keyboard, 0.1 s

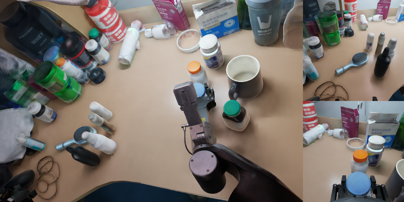R -123 601 340, -9 31 95, 100 0 10, 52. L -668 563 94, 24 57 79, 96 0 -29, 69. Camera 706, -35 81 46, 92 40 0

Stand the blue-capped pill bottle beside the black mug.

R> f1 x41
